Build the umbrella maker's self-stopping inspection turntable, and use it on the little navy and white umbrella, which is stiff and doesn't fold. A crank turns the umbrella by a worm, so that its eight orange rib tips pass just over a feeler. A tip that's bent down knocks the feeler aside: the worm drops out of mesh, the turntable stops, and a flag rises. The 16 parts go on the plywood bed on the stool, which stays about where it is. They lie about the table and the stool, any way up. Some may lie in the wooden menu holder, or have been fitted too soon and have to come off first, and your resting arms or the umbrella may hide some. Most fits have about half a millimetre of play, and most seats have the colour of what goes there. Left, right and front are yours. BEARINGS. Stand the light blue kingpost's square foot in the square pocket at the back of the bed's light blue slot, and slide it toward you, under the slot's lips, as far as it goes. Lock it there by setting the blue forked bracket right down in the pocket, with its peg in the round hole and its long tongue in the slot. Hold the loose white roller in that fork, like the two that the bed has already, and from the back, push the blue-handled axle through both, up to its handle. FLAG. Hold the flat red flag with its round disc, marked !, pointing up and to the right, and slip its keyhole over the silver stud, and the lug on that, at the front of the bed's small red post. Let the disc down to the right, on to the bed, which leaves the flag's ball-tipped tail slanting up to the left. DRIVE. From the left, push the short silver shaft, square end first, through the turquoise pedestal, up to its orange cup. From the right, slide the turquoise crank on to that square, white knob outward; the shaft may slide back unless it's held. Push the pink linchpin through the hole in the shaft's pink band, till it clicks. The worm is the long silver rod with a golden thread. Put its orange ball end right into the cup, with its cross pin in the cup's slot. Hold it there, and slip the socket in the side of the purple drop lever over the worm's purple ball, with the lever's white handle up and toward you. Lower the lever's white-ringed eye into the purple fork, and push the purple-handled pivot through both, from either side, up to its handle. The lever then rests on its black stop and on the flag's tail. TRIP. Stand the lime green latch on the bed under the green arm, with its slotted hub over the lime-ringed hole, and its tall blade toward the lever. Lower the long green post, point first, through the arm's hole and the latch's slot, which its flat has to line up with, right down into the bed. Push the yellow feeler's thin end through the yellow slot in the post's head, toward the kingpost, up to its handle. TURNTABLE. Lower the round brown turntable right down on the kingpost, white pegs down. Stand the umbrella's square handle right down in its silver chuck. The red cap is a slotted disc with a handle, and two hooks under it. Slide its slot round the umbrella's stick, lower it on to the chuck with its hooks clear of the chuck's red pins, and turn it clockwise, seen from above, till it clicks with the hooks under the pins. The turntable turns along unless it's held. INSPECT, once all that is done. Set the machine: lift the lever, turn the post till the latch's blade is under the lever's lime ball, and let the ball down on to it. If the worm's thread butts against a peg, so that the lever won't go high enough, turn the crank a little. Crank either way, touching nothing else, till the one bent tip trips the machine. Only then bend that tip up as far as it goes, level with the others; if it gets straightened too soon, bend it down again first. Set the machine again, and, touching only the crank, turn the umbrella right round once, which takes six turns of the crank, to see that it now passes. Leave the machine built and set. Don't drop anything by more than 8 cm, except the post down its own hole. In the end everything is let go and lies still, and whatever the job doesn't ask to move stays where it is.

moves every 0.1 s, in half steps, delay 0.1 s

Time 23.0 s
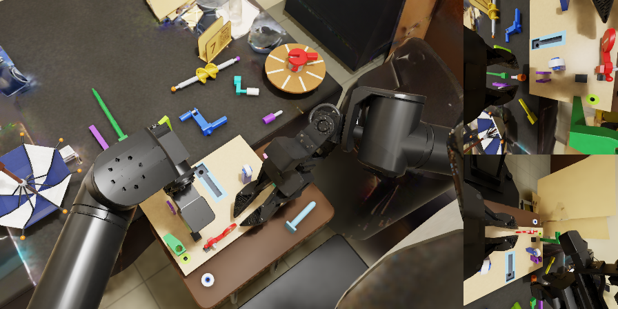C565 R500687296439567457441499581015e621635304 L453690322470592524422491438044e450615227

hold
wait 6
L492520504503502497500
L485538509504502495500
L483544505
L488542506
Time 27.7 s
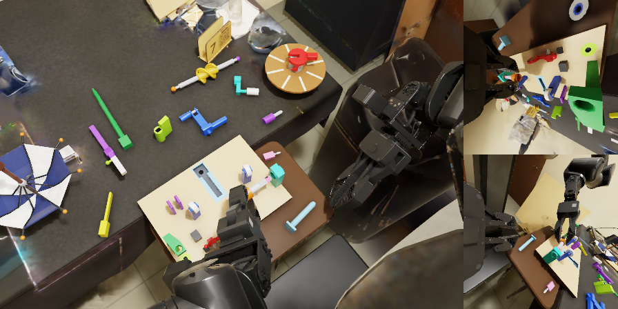C565 R548687303440552440480563575015e645627291 L504684310507565576454435560023e441603219

L503504503500500503490
L507504503502500504490
L509502505
L507502503
L506500505
L508500506
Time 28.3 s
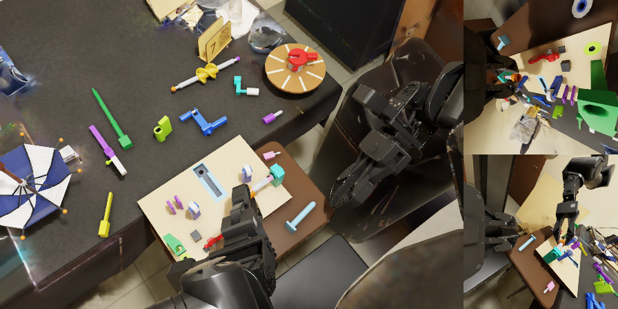C565 R548687303440552440480563575015e645627291 L505685311506565576456433560023e442605221

L508500506
L506500505
L503500503
hold
hold
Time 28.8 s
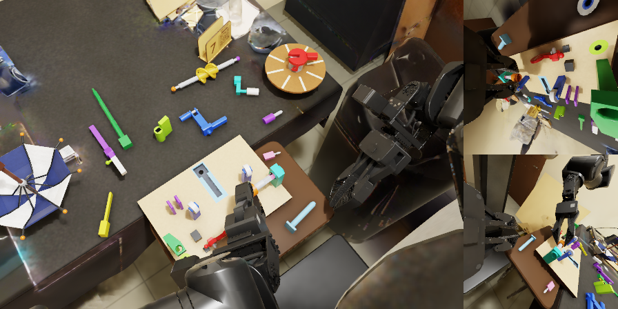C565 R548687303440552440480563575015e645627291 L507684312506564576456433560023e443606223

hold
L511500509
L521500515
L525500517501502498490
L523500516
L514500511
L511500506
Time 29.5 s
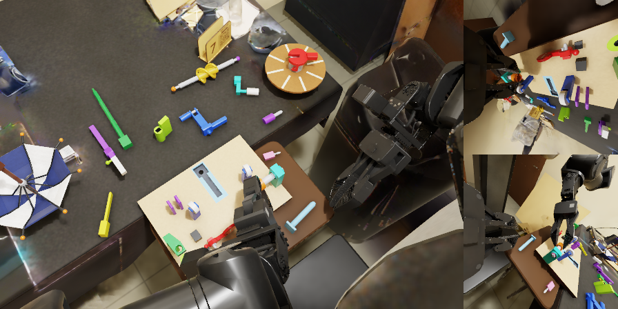C565 R548687303440552440480563575015e645627291 L511685316507564576456433560023e445608227

L505500504
L506500505
L506500505
L507500503
L507500503
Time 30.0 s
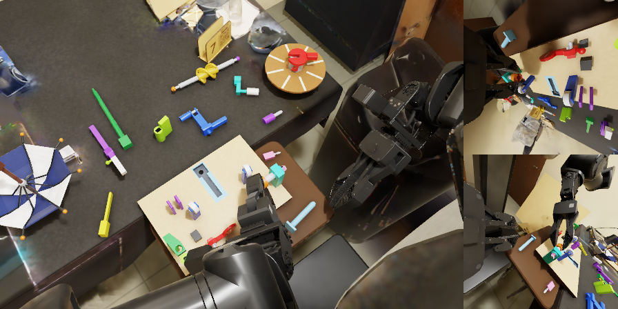C565 R548687303440552440480563575015e645627291 L512685317506564576456433560023e446609228

L507498503
L504498501
hold
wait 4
L509500505499498502490
L515500510497496503490
